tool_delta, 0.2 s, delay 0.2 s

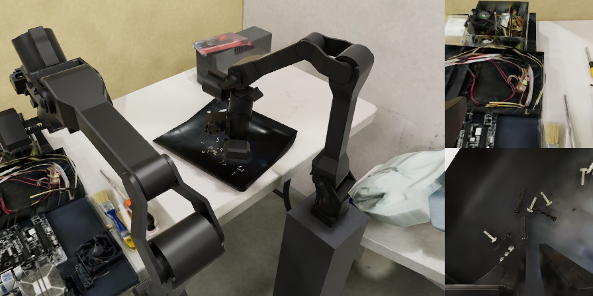R 36 672 776, -9 100 -1, 3 1 100, 9. L -311 421 574, -50 63 60, 77 1 64, 86. Camera 718, 0 64 77, 100 -1 0

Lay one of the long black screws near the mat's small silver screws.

R501499507501500499499 L500500500
